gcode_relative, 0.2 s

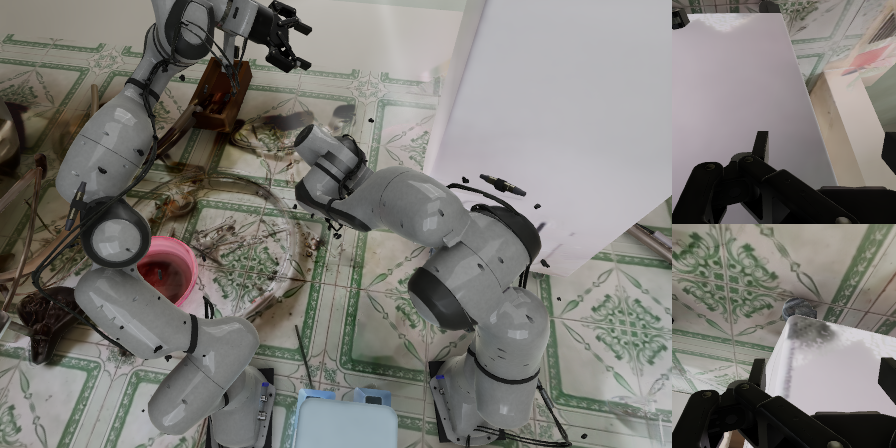R 429 -111 232, -15 -61 -78, 99 -6 -15, 89. L 657 74 588, 13 -77 -62, 97 -4 25, 89. Camera -147 34 1214, 48 -1 -88, -4 -100 -1

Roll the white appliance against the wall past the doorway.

T1 G91 G1 X26.0 Y-10.0 Z8.4 A-7.5 B-6.0 C1.9 S88.4
T2 G91 G1 X-0.3 Y-0.7 Z0.3 A-0.1 B0.2 C-0.1 S88.8
